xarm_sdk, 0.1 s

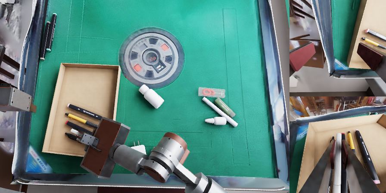R 395 243 52, 30 78 -55, 93 -36 0, 10. L 467 424 111, 0 1 -100, 0 -100 -1, 84. Camera 350 26 763, 24 3 -97, 2 -100 -2
right.set_servo_cartesian([394.9, 243.4, 51.8, 180.0, -56.7, 68.9])
right.set_gripper_position(106)
left.set_servo_cartesian([466.6, 424.0, 110.6, -179.6, 0.1, -0.3])
left.set_gripper_position(850)

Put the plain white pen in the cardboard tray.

right.set_servo_cartesian([394.0, 244.3, 37.5, 180.0, -57.0, 68.8])
right.set_gripper_position(0)
left.set_servo_cartesian([466.7, 424.0, 110.9, -179.6, 0.1, -0.3])
